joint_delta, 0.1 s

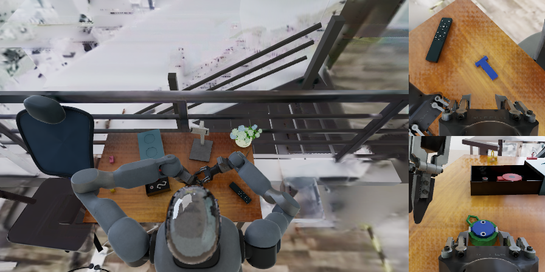R joints -23 58 -23 76 20 0 -68, 414 39 11, -20 84 -50, 97 22 -1, 52. L joints -19 -43 67 -115 -17 21 55, 323 2 77, -10 -44 -89, -79 58 -20, 44. Camera -94 -32 1268, 55 1 -84, -1 -100 -1

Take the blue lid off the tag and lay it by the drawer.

R500500500500500500500459 L459454512510555521560501
